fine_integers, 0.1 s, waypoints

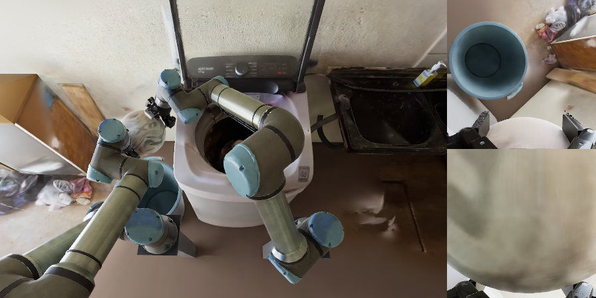R 479 345 132, 7 38 -92, 56 75 35, 87. L 323 459 142, 27 27 -93, 56 74 37, 88. Camera -132 30 1043, 46 1 -89, 2 -100 -1
47897,34473,13207,-9158,-28853,-6093,8738,32287,45904,14209,9433,27708,5157,8760

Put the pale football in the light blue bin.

43265,44548,5857,-8656,-28274,-4051,8705,27923,55022,7846,9382,29002,3221,8760
